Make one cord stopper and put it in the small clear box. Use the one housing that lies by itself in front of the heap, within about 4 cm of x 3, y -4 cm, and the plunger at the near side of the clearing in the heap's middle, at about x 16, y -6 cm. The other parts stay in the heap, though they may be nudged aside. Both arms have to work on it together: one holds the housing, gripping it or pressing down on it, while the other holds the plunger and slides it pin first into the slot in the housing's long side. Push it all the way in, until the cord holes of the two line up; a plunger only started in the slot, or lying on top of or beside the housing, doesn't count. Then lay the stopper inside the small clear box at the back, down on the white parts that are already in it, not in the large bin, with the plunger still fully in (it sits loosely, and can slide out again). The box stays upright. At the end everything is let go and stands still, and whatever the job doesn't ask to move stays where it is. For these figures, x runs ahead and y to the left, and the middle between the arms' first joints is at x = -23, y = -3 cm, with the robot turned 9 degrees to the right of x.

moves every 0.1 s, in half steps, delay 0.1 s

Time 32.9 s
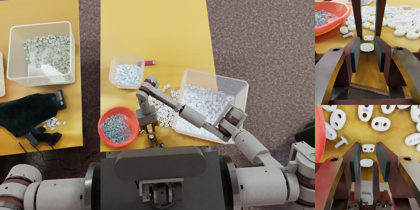C573 R490825319506598480596500529023e565763305 L491824312472538588595500530021e440767202

R500502504514500503500
R500502504512500503500
R500502504510500503500
R500502504508500503500
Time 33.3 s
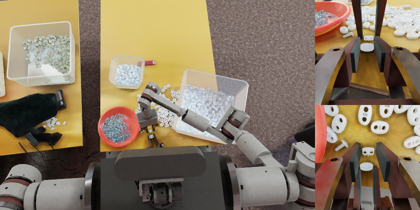C573 R490825320503599490596500528023e569765304 L491824312472538588595500530021e440767202

R498502504510500503500
R498502504510500503500
R500504504508500503500
R500502504506500502500
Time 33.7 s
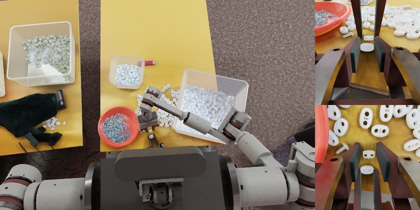C573 R489826321501600497596500529023e570766303 L491824312472538588595500530021e440767202

Re499508486
Re495506486
hold
hold
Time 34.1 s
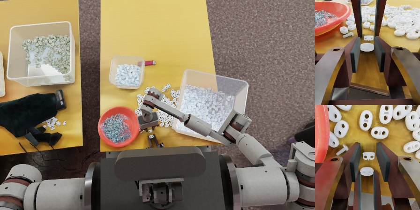C573 R489826322500600499596501529023e571767301 L491824312472538588595500530021e440767202

hold
hold
R500500502
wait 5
R500500502
hold
hold
hold
hold
R500502498500500500495
R502502498500500500495
R500500500500500500492
R500500500500500500492
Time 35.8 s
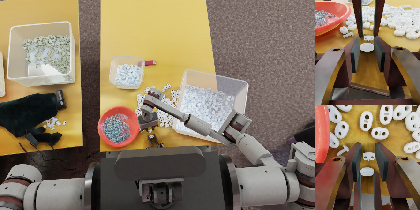C573 R489826322499600499596501528019e571767301 L491824312472538588595500530021e440767202

R500500500500500500492
R500500500500500500493
R502502500500500500495
R502500498500500500495
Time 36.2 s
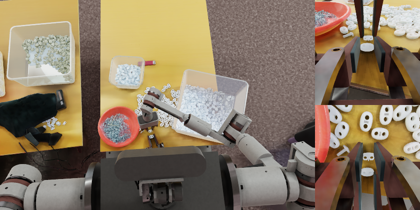C573 R489826322499600499596501529016e571767301 L491824312472538588595500530021e440767202

R500498496500500500506
R500498494
R500498494
R500498496
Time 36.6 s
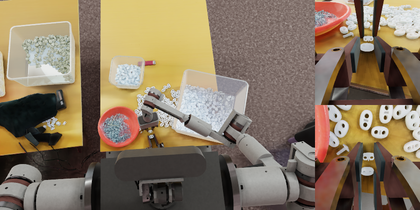C573 R489826322499600499596501528016e571767300 L491824312472538588595500530021e440767202

R500498496
R500498496e493504487
R500498496e493504487
R499498492
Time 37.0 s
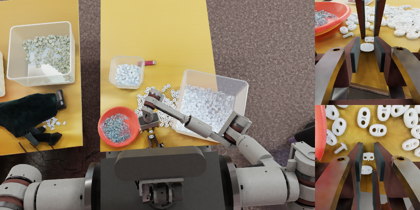C573 R490826321500600500596500528016e571768299 L491824312472538588595500530021e440767202

R498498496
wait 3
R498500498
R496498498
R496498498
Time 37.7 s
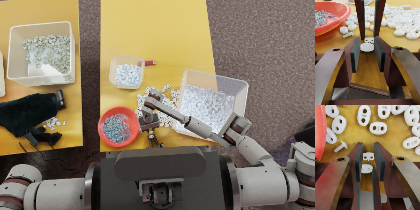C573 R490825320500600500596500528016e571768298 L491824312472538588595500530021e440767202

R496498498
R496498496
R496498498
hold
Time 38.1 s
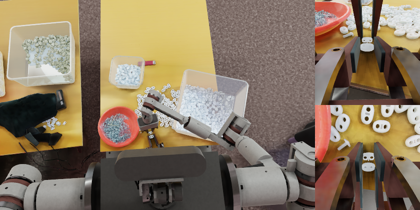C573 R489825320500600499596501528016e570768298 L491824312472538588595500530021e440767202

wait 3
R500500498
R500502496
R502502496
hold
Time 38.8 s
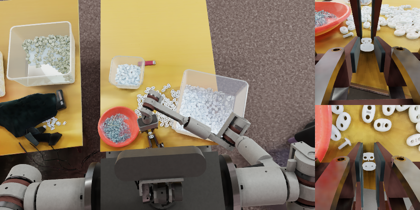C573 R489825319500600499596501528016e570768298 L491824312472538588595500530021e440767202

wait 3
R500500498
R500500496
R502500496
R502500494
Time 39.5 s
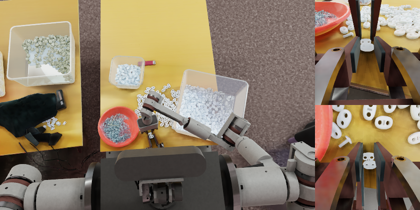C573 R489825318499600499596501528016e570768298 L491824312472538588595500530021e440767202

R500500496
R500500498
R502500496
R502500494
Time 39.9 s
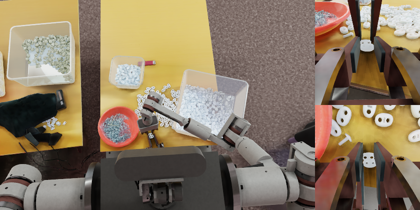C573 R489825318499600499596501528016e570769297 L491824312472538588595500530021e440767202

R502500496
R502500498
hold
hold
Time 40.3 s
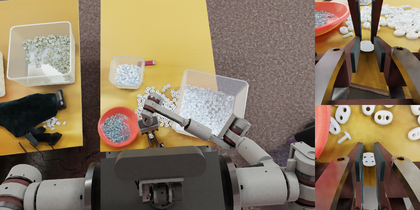C573 R490825317499600499596501528016e571769297 L491824312472538588595500530021e440767202

hold
hold
R500500498500500498514
R500500498500500500508
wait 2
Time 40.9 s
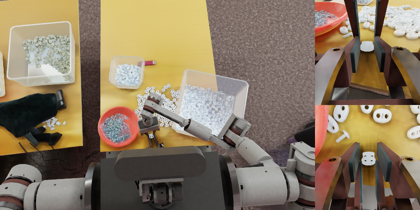C573 R490825317500600499596500528025e571769297 L491824312472538588595500530021e440767202

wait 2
R498500502
R498500504
R500500506
R500500506
R500500506
R500500506
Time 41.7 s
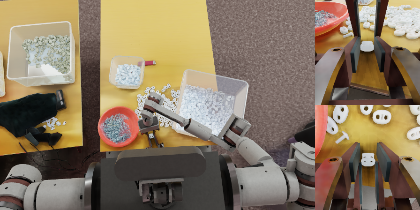C573 R490825317500600499596500528024e571769297 L491824312472538588595500530021e440767202

R500500504
R500500504
R498500506
R498500506
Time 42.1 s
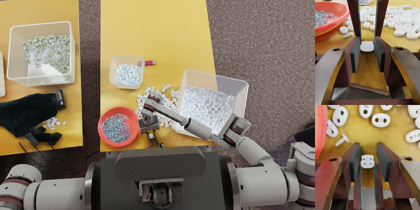C573 R490825318500600499596500528024e571769297 L491824312472538588595500530021e440767202

R500500504
R500500504
hold
hold
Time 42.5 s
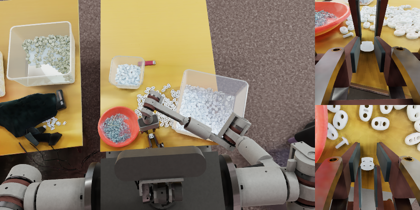C573 R490825319500600499596500528024e570769298 L491824312472538588595500530021e440767202

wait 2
R500500500500500500490
R500500500500500500490
R500500500500500500485
R500500500500500500488
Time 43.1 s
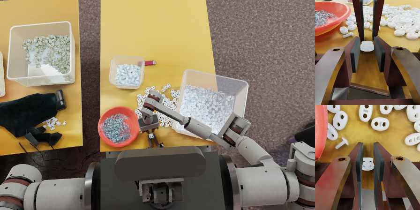C573 R490825319500600499596500528012e570768298 L491824312472538588595500530021e440767202

R500500500500500500491
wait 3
R500500498
R502500494
R503500492
R500500494
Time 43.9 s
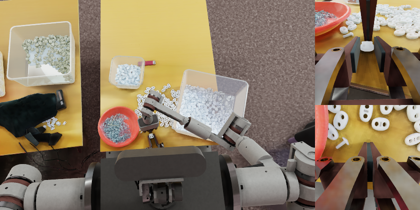C573 R490825319500600499596500528000e570769298 L491824312472538588595500530021e440767202

R502502494
R502500494
R502500494
R500500496
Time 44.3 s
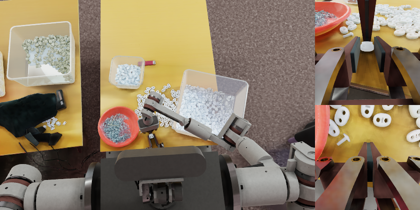C573 R490825318499600499596501528000e571769297 L491824312472538588595500530021e440767202

R500500496
R502500496
R502502494
R502502494
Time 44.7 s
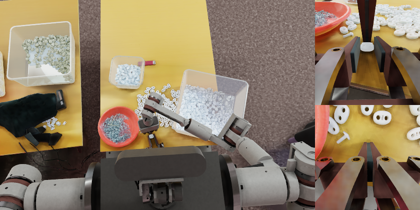C573 R490825317499600499596501528000e571769297 L491824312472538588595500530021e440767202

R502500494
R502500496e495504488
R500500496e495504488
R501500492
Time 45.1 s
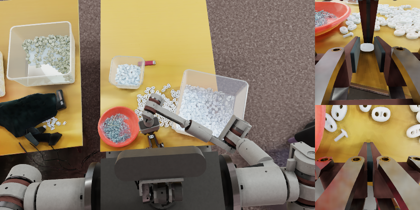C573 R491825317500600500596500528000e571770295 L491824312472538588595500530021e440767202

hold
hold
hold
hold
R497492508 L500500500500500500514
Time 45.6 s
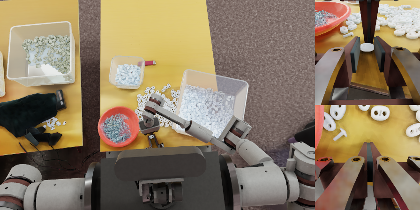C573 R491825316500600500596500528000e571770295 L491824312472538588595500530021e440767202

R495482516 L500500500500500500508
R497486512
R497486512 L500492498488508499500
R497482516 L500482496476514496500
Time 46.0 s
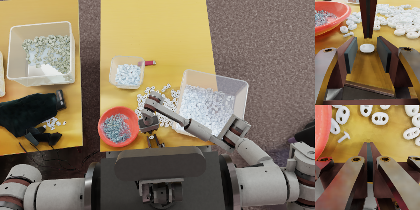C573 R490823318500600499596500528000e570769296 L491824312473540588596501529030e440767201

R497484514 L498484494484510497500
R501482508 L498492496490508499500
R504476506 L500498498488512499500
R503474508 L500498500488514499500
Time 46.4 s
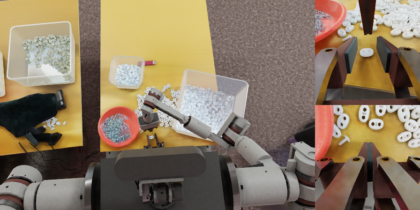C573 R491819320500600499596500528000e569768298 L492821312481551584598503521030e437764194

R503474510 L498498498490514501500
R505474510 L498498498490514501500
R505474508 L498498500488514501500
R505472508e502486526 L500498500488514499500
